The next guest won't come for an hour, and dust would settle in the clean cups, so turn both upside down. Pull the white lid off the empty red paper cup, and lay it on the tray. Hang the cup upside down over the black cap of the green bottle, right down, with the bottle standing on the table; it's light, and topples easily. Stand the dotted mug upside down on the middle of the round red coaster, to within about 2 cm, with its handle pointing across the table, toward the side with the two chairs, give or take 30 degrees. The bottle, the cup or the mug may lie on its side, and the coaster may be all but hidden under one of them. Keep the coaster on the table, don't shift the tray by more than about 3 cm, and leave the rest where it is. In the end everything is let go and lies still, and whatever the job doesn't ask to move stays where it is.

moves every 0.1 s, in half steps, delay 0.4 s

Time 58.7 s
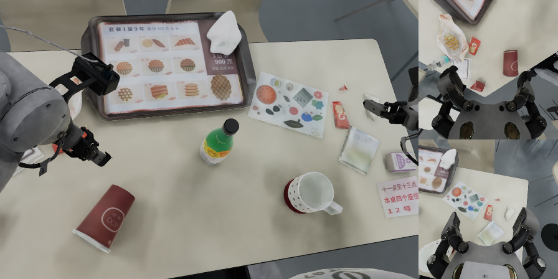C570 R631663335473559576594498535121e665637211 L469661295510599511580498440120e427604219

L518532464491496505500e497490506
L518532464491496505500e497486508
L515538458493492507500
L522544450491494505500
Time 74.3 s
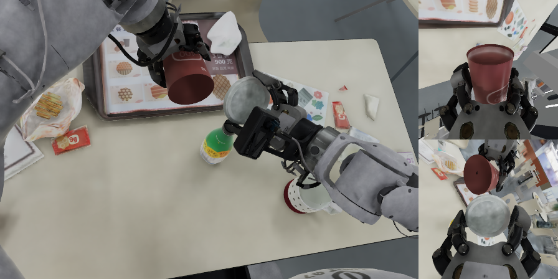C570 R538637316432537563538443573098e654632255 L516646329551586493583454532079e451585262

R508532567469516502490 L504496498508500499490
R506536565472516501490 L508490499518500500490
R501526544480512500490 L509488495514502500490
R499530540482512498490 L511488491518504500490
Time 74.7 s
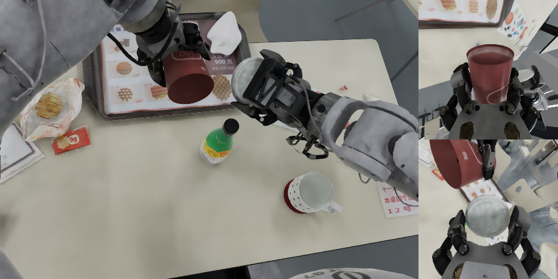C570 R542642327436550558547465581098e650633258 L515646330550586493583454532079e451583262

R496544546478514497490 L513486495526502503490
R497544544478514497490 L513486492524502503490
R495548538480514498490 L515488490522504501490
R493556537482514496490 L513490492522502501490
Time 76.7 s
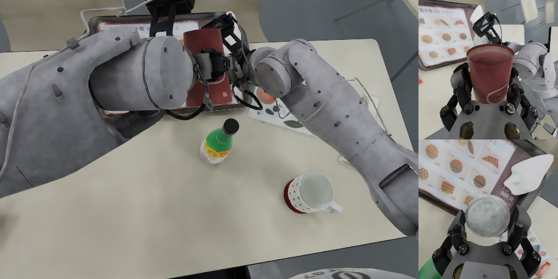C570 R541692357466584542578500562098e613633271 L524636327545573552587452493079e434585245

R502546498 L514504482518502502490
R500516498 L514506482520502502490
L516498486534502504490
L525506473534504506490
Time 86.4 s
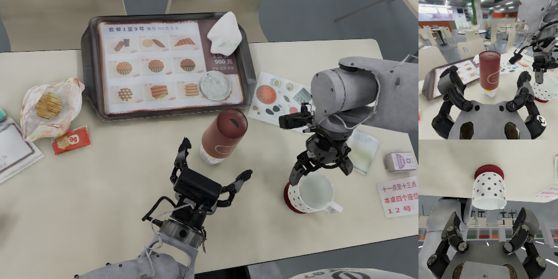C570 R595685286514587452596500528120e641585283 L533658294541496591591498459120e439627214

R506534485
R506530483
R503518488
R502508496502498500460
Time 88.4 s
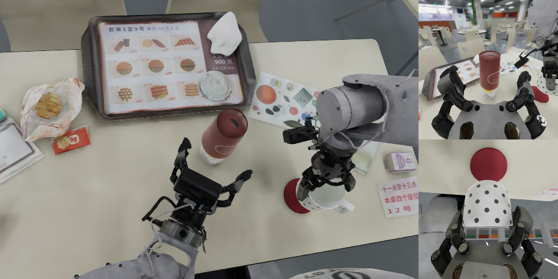C570 R597686279514587452596501529104e646583281 L533658294541496591591498459120e439627214

R560496501521498523490
R566496500527498527490
R565498494529496528490
R561500493529496526490
R553502492529496524490
R549504494532496522490
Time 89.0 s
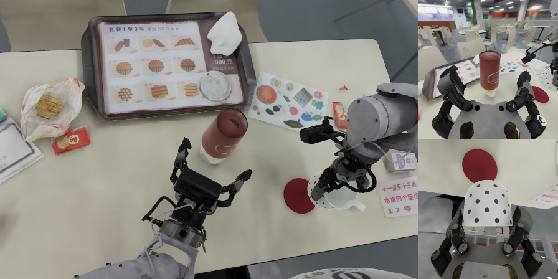C570 R607685280503593464595509531104e659581271 L533658294541496591591498459120e439627214

R543504493534494520490
R539506493534494520490
R533506492532492520490
R531508494534492518490
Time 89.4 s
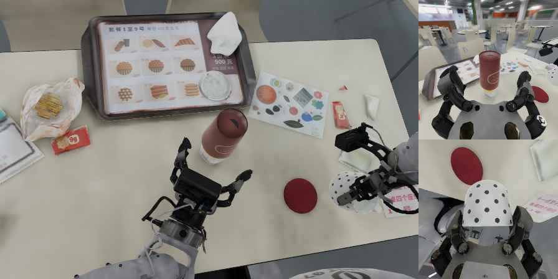C570 R620686279487598485590518539104e678584246 L533658294541496591591498459120e439627214

R529508495534490516490e479528375
R529508493533490514490e476504398
R529510489531488512490
R527512491531488512490
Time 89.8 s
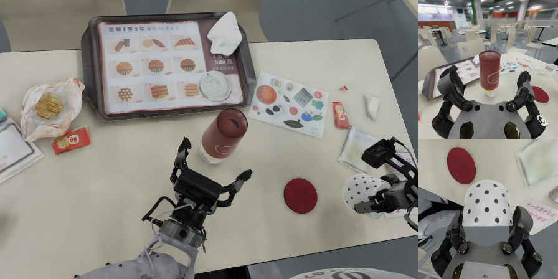C570 R628688278475596508584518551104e685598213 L533658294541496591591498459120e439627214

R525512493531486510490
R523512493531484510490
R519512492531482510490
R519512494531482510490e487500476
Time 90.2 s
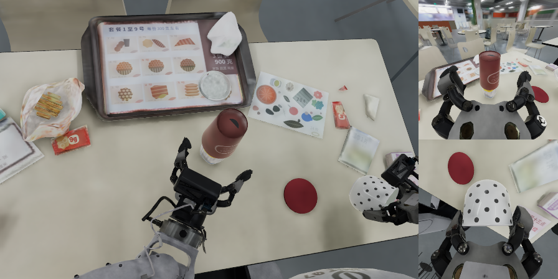C570 R633689277463588528577512563104e680602191 L533658294541496591591498459120e439627214

R515510496529482510490e495498489
R513512492527480507490
R509512493527478507490
R508510497529476508490
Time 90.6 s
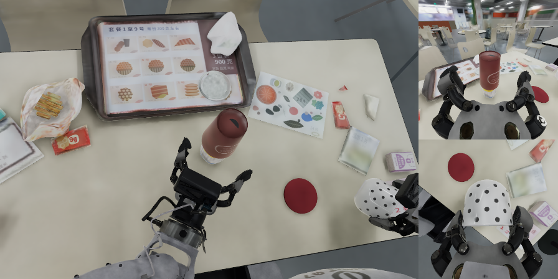C570 R637691277452576543566500575104e674604181 L533658294541496591591498459120e439627214

R506508501527476507490e518502532
R504508500528476505490e523500541
R502512498518482504490
R502518498506490503490
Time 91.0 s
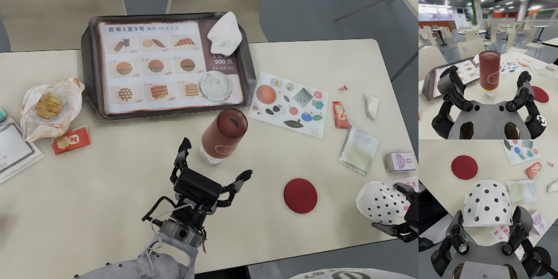C570 R639692275440563549554486583104e674605181 L533658294541496591591498459120e439627214

R500514502506494501490
R500512502508494501490
R500512502506494503490
R500508502
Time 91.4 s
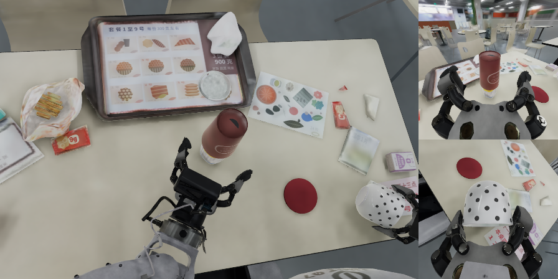C570 R639694275431553549542475587104e677605187 L533658294541496591591498459120e439627214

hold
hold
R500496502
R500496502
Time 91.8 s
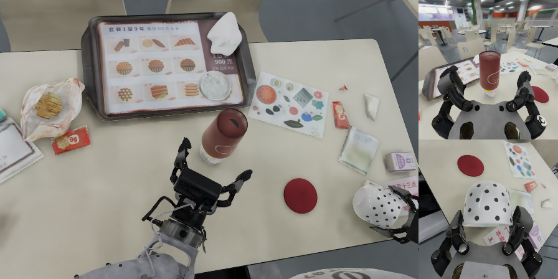C570 R639697275428550548539472588104e678607190 L533658294541496591591498459120e439627214

hold
hold
hold
R502502500
R502506498
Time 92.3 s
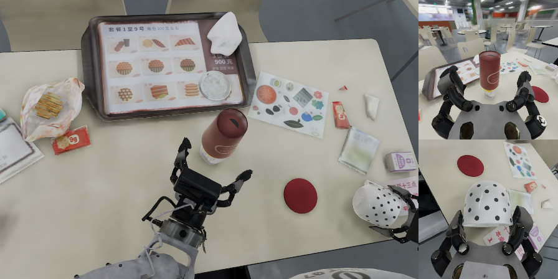C570 R639697275428550548539472588104e678607190 L533658294541496591591498459120e439627214

R500510498
R500510500
R500506502500498500518
R500502500500498498518
R500502498500500498515
R500504498
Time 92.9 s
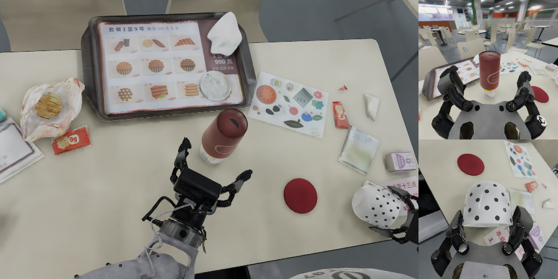C570 R639698275428550548539471588104e678608191 L533658294541496591591498459120e439627214

R500504498
R502502498
hold
R515492490
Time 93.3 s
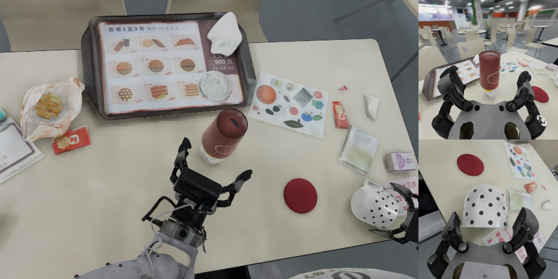C570 R639698276428549548538471588120e678608191 L533658294541496591591498459120e439627214

R529482479
R542472469
R551468464
R544470473495506491500
R532474484490510483500
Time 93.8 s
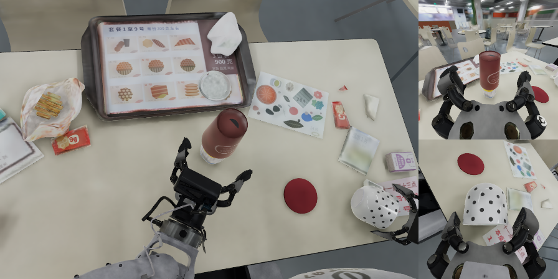C570 R641697274428550548538471588120e678607190 L533658294541496591591498459120e439627214

R508464499489514478500
R497460512485516474500
R485454520485516472500e482466464
R483452524485514472500e489468476
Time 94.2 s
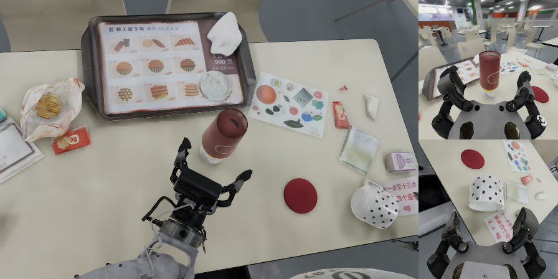C570 R650692269431554548539471587120e677600184 L533658294541496591591498459120e439627214

R477456519483512474500
R475458521483512472500
R471464521481510472500
R469468520481508474500e533482546
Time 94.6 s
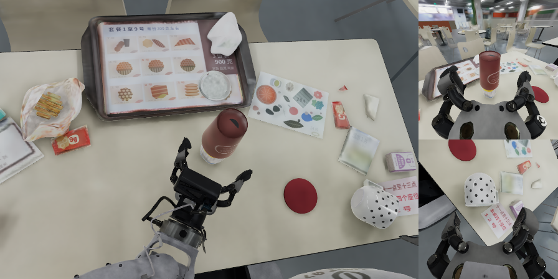C570 R651685271451572548545473585120e673594176 L533658294541496591591498459120e439627214

R470476518481506474500e540484567
R468484512479504473500
R465492508477502473500
R465498508477500473500
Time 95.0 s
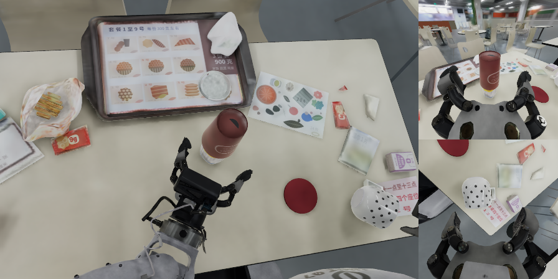C570 R647678275473587540549476584120e674592178 L533658294541496591591498459120e439627214

R466510502477498473500
R468518498479496475500
R476514495486494486500
R485514494491494491500
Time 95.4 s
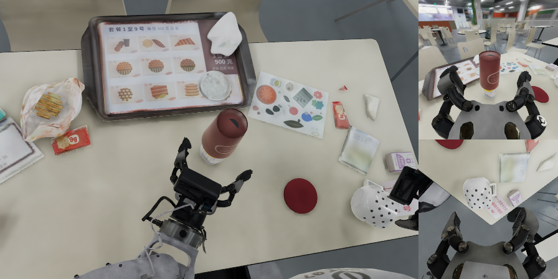C570 R643676277494597526549480585120e682591195 L533658294541496591591498459120e439627214

R491518493491498491500
R489518493491498491500
R493516493493498493500
R493514491493496493500
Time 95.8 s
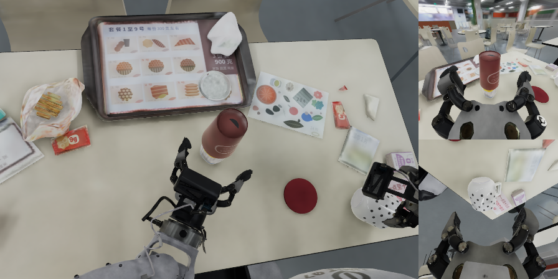C570 R638678276508599514545484588120e686591216 L533658294541496591591498459120e439627214

R493512491493498493500
R493512493495498493500
R495512495495498495500
R496508498
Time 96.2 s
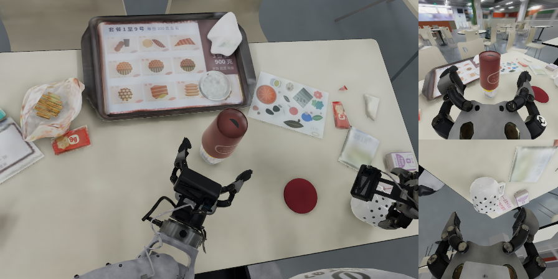C570 R636682275514599509543486589120e685591225 L533658294541496591591498459120e439627214

hold
hold
hold
R506530497502498498500
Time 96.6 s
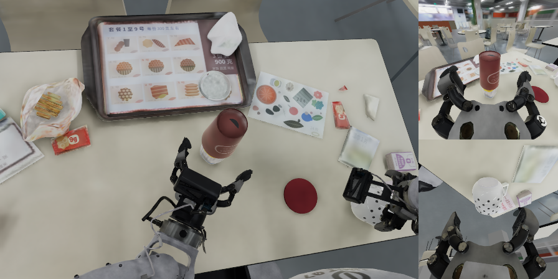C570 R635684274518598506541487590120e684592231 L533658294541496591591498459120e439627214

R514558500504496498500
R511542495
R512544497
R512560503502498498500
R510542499
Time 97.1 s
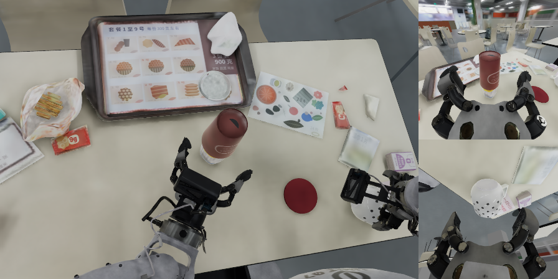C570 R636688275518598507540486591120e684592233 L533658294541496591591498459120e439627214

R506530497
R505536505
R508532501
R504520500
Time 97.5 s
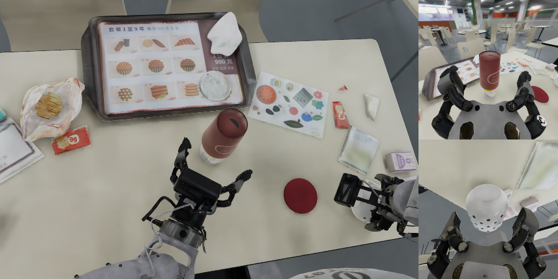C570 R638698275519598508539485591120e683593236 L533658294541496591591498459120e439627214

R502508500500500500460
R500502502500500500460
R500500502500500500460
R498500500500500500460
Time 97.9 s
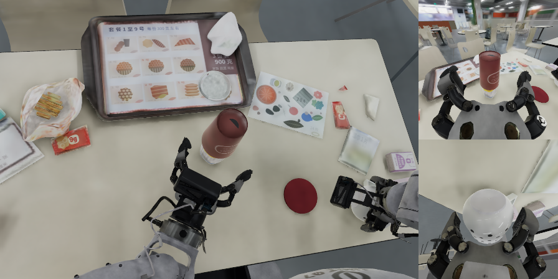C570 R640703275519598508539485591120e682595239 L533658294541496591591498459120e439627214

R498500500500500500460
R500500500500500502460
R500486500
R500470500
